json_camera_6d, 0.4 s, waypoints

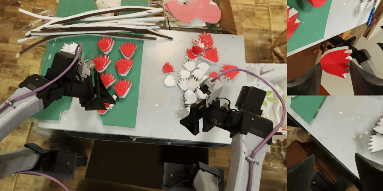R 153 69 702, -64 -23 73, 75 -39 53, 70. L -122 27 731, 72 15 68, 66 -42 -62, 46. Camera 840, 0 -28 -96
{"right": {"position": [0.153, 0.069, 0.702], "rotation": [-0.165, -0.892, -0.422, 0.752, -0.390, 0.532], "gripper": 0.070}, "left": {"position": [-0.122, 0.027, 0.731], "rotation": [-0.193, -0.895, 0.403, 0.665, -0.421, -0.617], "gripper": 0.046}}

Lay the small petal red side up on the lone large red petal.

{"right": {"position": [0.220, 0.078, 0.713], "rotation": [-0.307, -0.903, -0.302, 0.825, -0.410, 0.389], "gripper": 0.057}, "left": {"position": [-0.131, 0.015, 0.737], "rotation": [-0.183, -0.963, 0.196, 0.803, -0.262, -0.536], "gripper": 0.040}}
